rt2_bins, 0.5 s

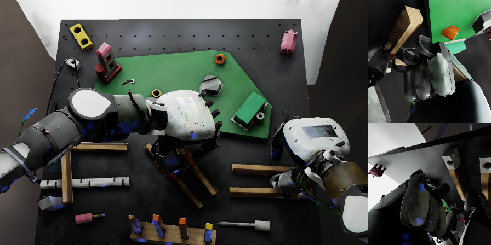R 393 -173 28, 4 77 -64, -99 10 6, 27, tips 40 97 66, 43 43 72, 23 74 2, 36 73 -13, 47 71 -29. L 417 -22 21, -57 -27 -77, 54 -83 -11, 11, tips 35 -89 74, 32 -50 76, 25 -73 17, 41 -70 5, 56 -67 -8. Camera 153 -24 854, 38 1 -93, -4 -100 -3

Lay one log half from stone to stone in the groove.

0 128 128 128 128 128 128 190 128 128 128 128 128 128 128 128 128 128 128 128 128 128 128 128 128 128 128 128 128 246 128 128 128 128 128 128 128 128 128 128 128 128 128 128 128
